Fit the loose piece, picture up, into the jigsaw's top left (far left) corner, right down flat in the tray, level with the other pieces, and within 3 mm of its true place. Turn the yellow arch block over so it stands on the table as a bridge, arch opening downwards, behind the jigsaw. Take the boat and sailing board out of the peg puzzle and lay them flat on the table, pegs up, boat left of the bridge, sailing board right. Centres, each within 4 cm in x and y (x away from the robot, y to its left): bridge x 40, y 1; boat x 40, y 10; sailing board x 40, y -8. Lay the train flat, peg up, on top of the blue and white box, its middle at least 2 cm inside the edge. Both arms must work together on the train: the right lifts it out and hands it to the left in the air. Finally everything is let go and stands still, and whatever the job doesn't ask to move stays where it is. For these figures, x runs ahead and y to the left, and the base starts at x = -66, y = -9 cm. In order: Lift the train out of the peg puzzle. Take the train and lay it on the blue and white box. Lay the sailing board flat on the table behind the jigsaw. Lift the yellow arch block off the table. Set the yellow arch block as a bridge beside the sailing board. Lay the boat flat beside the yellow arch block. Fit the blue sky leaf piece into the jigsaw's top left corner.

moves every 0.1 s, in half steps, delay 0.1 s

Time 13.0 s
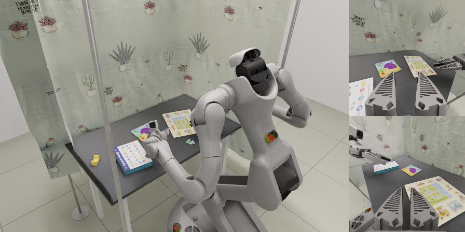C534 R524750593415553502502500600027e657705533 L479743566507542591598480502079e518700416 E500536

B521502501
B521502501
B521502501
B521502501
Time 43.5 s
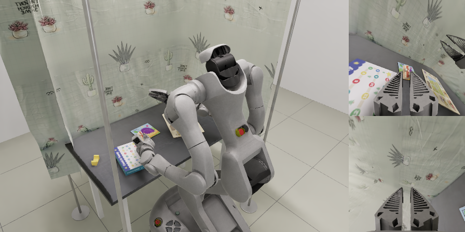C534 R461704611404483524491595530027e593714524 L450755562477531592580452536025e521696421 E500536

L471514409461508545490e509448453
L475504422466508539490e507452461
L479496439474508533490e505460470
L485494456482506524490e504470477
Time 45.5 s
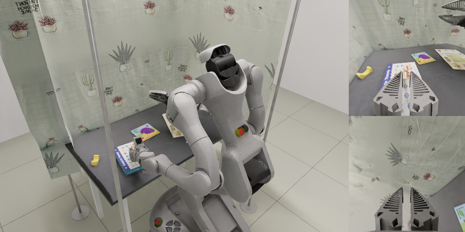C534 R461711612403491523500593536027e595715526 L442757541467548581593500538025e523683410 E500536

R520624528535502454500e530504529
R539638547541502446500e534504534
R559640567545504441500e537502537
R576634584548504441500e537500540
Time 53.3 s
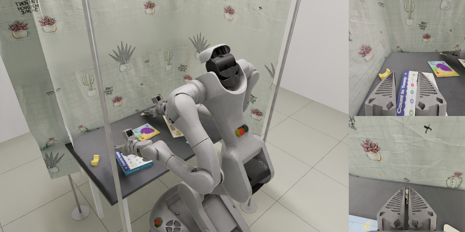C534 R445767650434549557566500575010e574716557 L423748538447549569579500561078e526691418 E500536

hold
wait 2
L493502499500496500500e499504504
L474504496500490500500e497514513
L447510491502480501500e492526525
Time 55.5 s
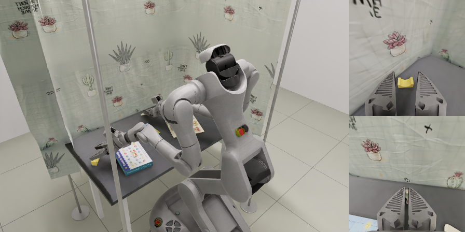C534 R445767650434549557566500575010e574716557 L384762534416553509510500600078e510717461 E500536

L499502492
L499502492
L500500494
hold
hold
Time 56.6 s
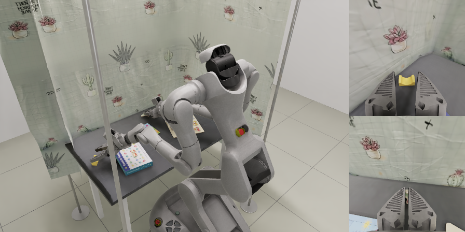C534 R445769650435549557566501575010e574716557 L384765533416554506507500600078e510717462 E500536

R499516502 L493518499500496503500
R500514503 L493520499
R499508504 L495514503
R497506503 L496512505
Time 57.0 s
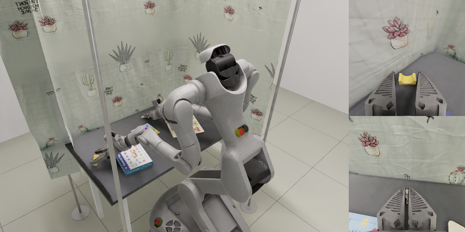C534 R446772650434549557566501575010e574716557 L384769533416554505506500600078e509717463 E500536

R497504503 L497512503
L496508502
R497498503 L496504502e490500494
L496500502e490500494
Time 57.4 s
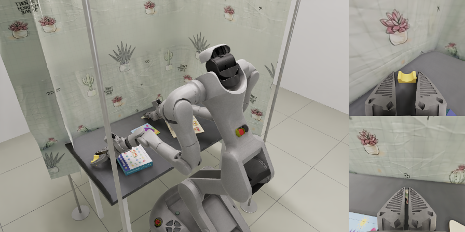C534 R445773650434549557566501575010e574716557 L383772532415553504505501600078e509717463 E500536

L498498506
R499498502501500498519 L499498504502500501465
R500500500501500498519 L500498506503500500465
R502500501500500500516 L499500504501500498480
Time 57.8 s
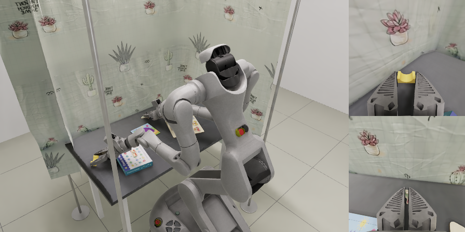C534 R445773650434549557566501575018e573716557 L383772533415553504505501600064e508717462 E500536

L500500503500502500480
L500500500500500500480
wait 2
R502480501 L500478500
R502458501 L502456501
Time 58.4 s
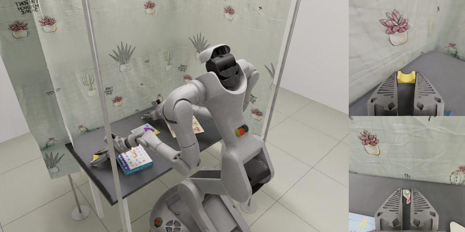C534 R445772650434549557566500575027e573716557 L383771533415553504505500600064e508717462 E500536

R503462497496500502500 L505462507503502500490
R504476495495500503500 L508476512504504498490
R506476490491498511540 L519476527514508496490
R507470482486496517540 L530468542522512496490
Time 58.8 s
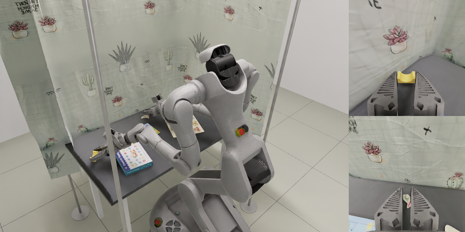C534 R445764649432548555565506576045e576717557 L384763536416553510508495600064e510717461 E500536

R510462477482494521535 L539460550526514494490
R509458471480494523517 L542456555531516492490
R511458472478494523508 L544452559533516492490
R509458471476492524500 L545452558532516491490e506490463
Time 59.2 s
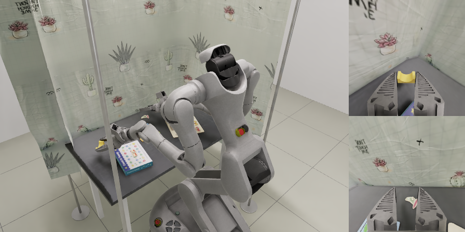C534 R446755646423544547560524576078e580717556 L391755547420553528517475595064e514716457 E500536

R511458472479492524500 L545452558531516492490e498490459
R511458469479494524500 L538448554531516495490
R511456472478494526500 L538448557534516495490
R509456471478494526500 L539448555532514493490
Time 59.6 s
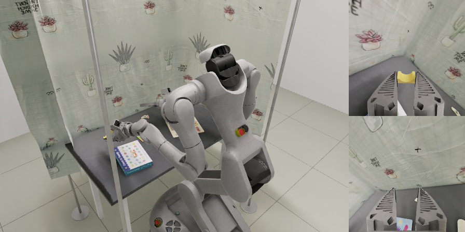C534 R448744640413534535549549573079e585718553 L402743562429547552527450582064e515714451 E500536

R509456471478494523500 L541450557532514493490e500492476
R509454471476494524500 L541448559532516493490e493494475
R508454472478494526500 L541450559532516493490
R509456471478492526500 L540450558532516493490
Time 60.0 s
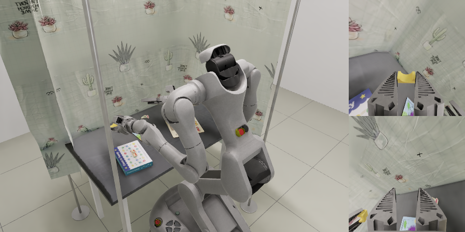C534 R449735636407524528537565566079e587718551 L410733574437537568532432566064e516713448 E500536

R509456471478492526500 L540452558533516492490
R509458474478494523500 L540454558533514492490e488500492
R508458472478494523500 L538452557532514493490e483502496
R508454472478494526500 L540450558532516493490
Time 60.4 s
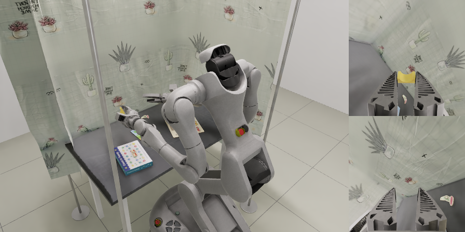C534 R451724630402509520518581555079e588718549 L420721588449519584534415541064e515713448 E500536

R509456474478494526500 L540450561532516493490
R509456474476494524500 L540448564535516493490
R508456475476494524500 L540448564535516493490
R508454475478494526500 L539448562533516492490
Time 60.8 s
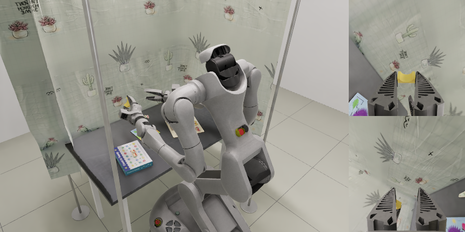C534 R453714624401493515500591542079e587718546 L429711601460500592534407515064e512714452 E500536

R510454477478494526500 L539446562533516492490e468512533
R511456475478492526500 L537446564533514492490e463512537
R511456475476492524500 L536448563532514493490
R510454477476494524500 L536448563534516495490
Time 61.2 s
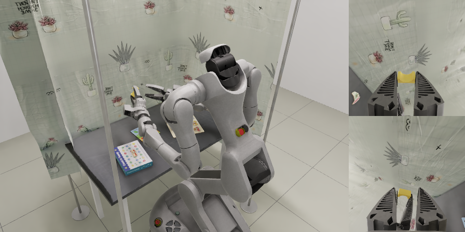C534 R455704619403477512481594527079e585718543 L438700614470480593528405488064e507716459 E500536

R506474487487498515500 L518468537520510496490
R501496496496500505500 L502488513
R501500498
hold
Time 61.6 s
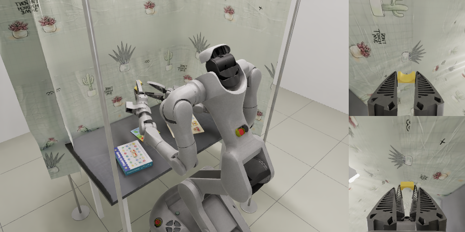C534 R455700618405472512475594521079e583718541 L440696619474472592526406479064e504717464 E500536

hold
R480494504e485500505
R443482511e457498519
R431476512e449496522
R462480510e470498514
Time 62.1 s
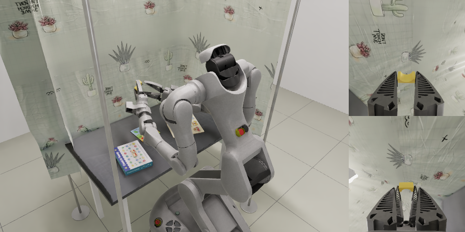C534 R449699619405472512475595520079e580717542 L441696619474472592526406479064e504717464 E500536

R488492505
hold
hold
hold
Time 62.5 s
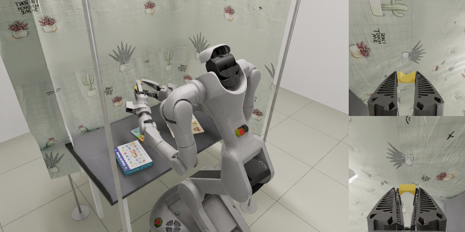C534 R446697619405471513474594521079e577717544 L441696619474472592526406479064e504717464 E500536

R497500500500500500468
R500500500500500500468
R500500500500500500486
R500500500500500500491
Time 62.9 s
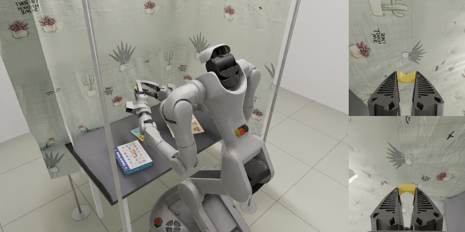C534 R446697620405472513474594521057e577717544 L441696619474472592526406479064e504717464 E500536

R500500500500500500491
R500500500500500500491
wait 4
L500500500500500500540
L500500500500500500540
L500500500500500500532
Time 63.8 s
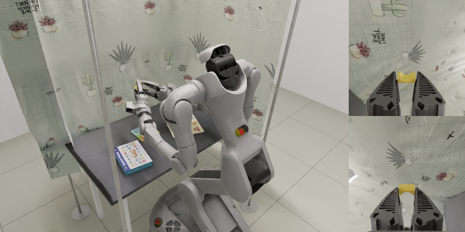C534 R446697620405471513474594521057e577717544 L441696619474472592526406479096e504717464 E500536

L500500500500500500508
hold
hold
hold
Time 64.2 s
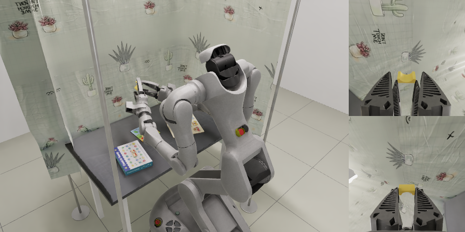C534 R446697620405472513474594521057e577717544 L441696619474472592526406479103e504717463 E500536

hold
L491484479
L484468457
L489476461
L497488473497502503500
L498498487
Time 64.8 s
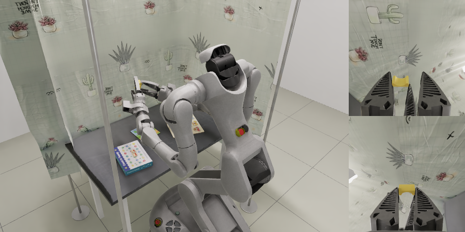C534 R446697620405472513474594521057e577717544 L437690612474472592526406479103e504717459 E500536

L501502496496502502500
L503504500494502500462
L500500500496502502462
L499502502495502503480
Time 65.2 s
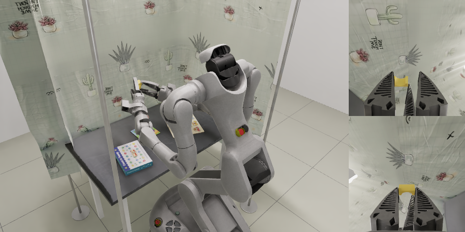C534 R446697620405472513474594521057e577717544 L437690611475474593527406481061e503717458 E500536

L497504503495502503500
L493508508485506508500
L490514515475510513500
L489510519474514517500
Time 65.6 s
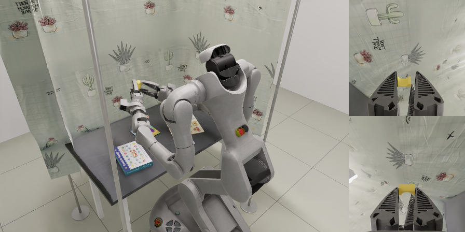C534 R446697620405472513474594521057e577717544 L436692613478481596530405488064e499716458 E500536

L489510522474514517500
L491506516481510513500
L491508513480510511500
L487516518474510515500
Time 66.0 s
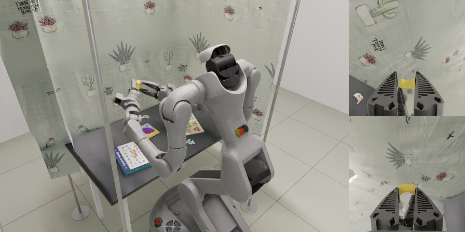C534 R446697620405472513474594521057e577717544 L433695616488498599539408503064e484715459 E500536

L488508514480508514500
L488508514481510513500
L486516517474512515500
L485510514480508511500
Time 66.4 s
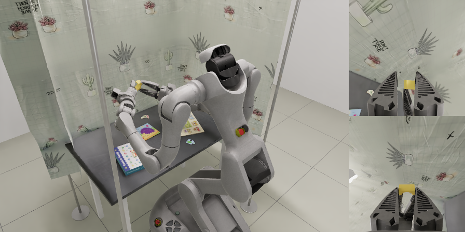C534 R446697620405472513474594521057e577717544 L431698619495514599548414515064e472711463 E500536

L485506514481508513500
L487516518474510515500
L487508515480508511500
L485506514481510513500
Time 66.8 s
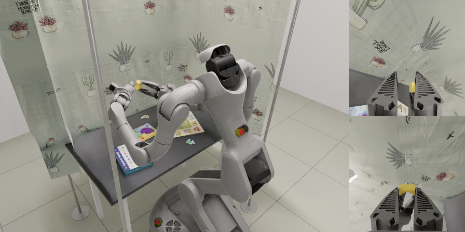C534 R446697620405472513474594521057e577717544 L429700622498527596555420523064e461706469 E500536

L486516517474512515500
L484508512480508514500
L481502513481508513500
L485512514477508512500e434434527
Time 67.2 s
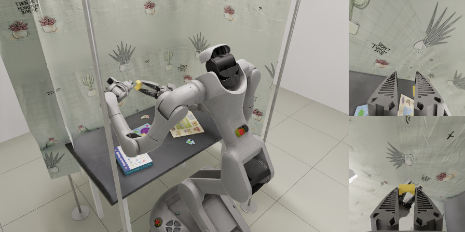C534 R446697620405472513474594521057e577717544 L427704625502543590564430532064e448697477 E500536

L480506514481508513500e435430520
L468504509484504512500
L474504509482504511500
L484504510482506511500e453428523
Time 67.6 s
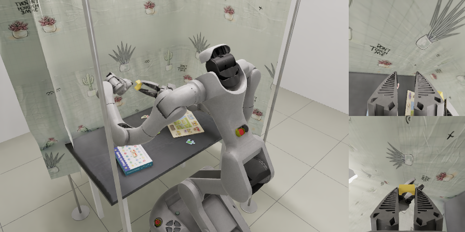C534 R446697620405472513474594521057e577717544 L425706628503555583571440537064e438685482 E500536

L485502508485506508500e454426516
L469498505488502508500
L475498507488502508500
L489502506489504506500
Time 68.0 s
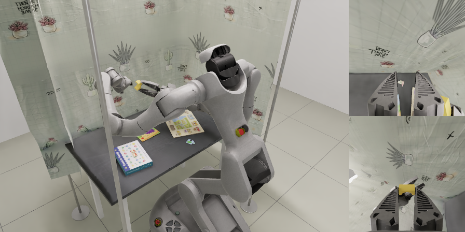C534 R446697620405472513474594521057e577717544 L422708629503564577576448540064e432674487 E500536

L493500508490504505500e475442513
L495504506490504505500e474436509
L470492504493500508500
L480492504496500505500
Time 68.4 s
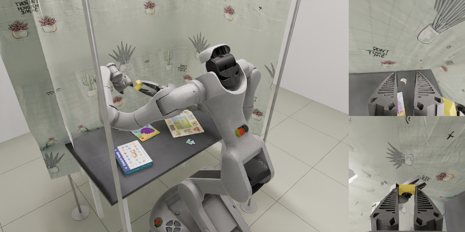C534 R446697620405472513474594521057e577717544 L422709631503569572579454540064e428665490 E500536

L492500503495502503500
L495506503493502502500e489458509
L495504503493502502500e488452508
L479492503496498505500
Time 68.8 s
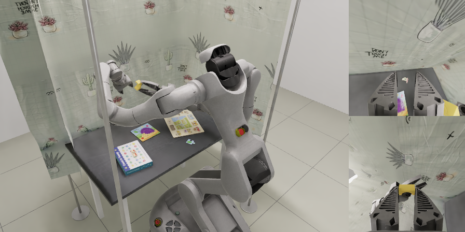C534 R446697620405472513474594521057e577717544 L422711631504573569581457540064e427659493 E500536

L485494505496500505500
L492502503
L495504503495502503500e495466509
L493506502493502505500e494460510
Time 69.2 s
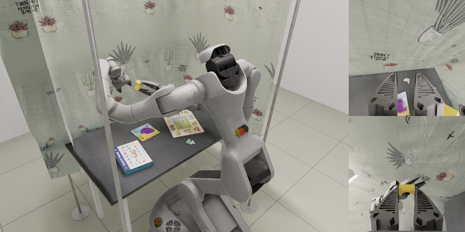C534 R446697620405472513474594521057e577717544 L422712632503575566583461540064e426654495 E500536

L483490504497498503500
L488492505496498502500
L492504503495500503500
L496502505495502503500e500466516
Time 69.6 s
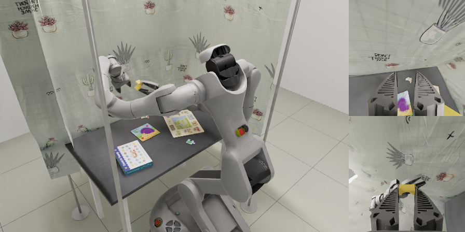C534 R446697620405472513474594521057e577717544 L420710633502577564583464542064e426649498 E500536

L496504502e498468509
L487488502
L490494502
L497502500
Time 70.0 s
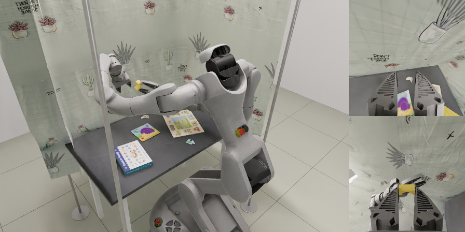C534 R446697620405472513474594521057e577717544 L420711633501578562584466541064e426645499 E500536

hold
hold
hold
hold
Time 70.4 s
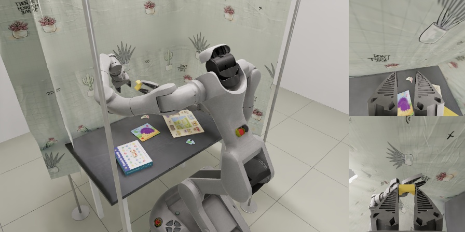C534 R446697620405472513474594521057e577717544 L419711633501578563584465542064e426645499 E500536

R497504497501498498490e500500503
R487514491505498494490e498500506
R472530481513496488490e495500512
R460544473519494482490e493500518
R456554475524494478490e492500525
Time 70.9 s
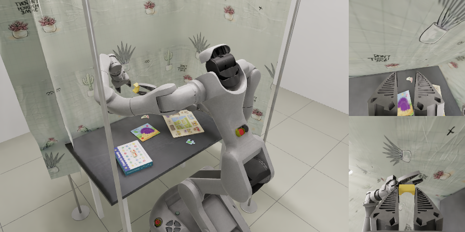C534 R441703616403479508482594528057e576717546 L419711633501578563584465542064e426645499 E500536

R451568474531492474490e491500529
R452578477538492472490e490498533
R453584481541492472490e488498535
R460590492543492469490e489496538
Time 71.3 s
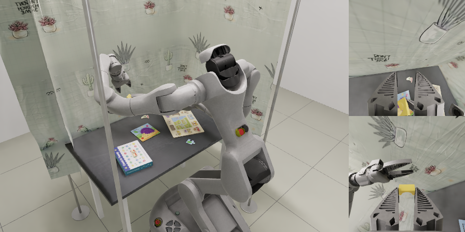C534 R432718610400496500497588547057e574717551 L419711633501578563584465542064e426645499 E500536

R467594501547492467490e486494541
R477594514550492467490e487494542
R485592527552492468490e487492542
R492584540553492469490e487492542
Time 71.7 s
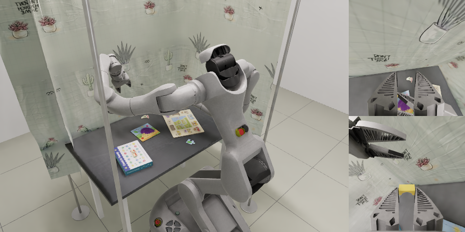C534 R425742611403525498514561578057e572716559 L419711633501578563584465542064e426645499 E500536

R499574550552492471490e489490541
R504562559549492474490e490490539
R507552562547492477490e490490536
R510540562542494479490e492490530
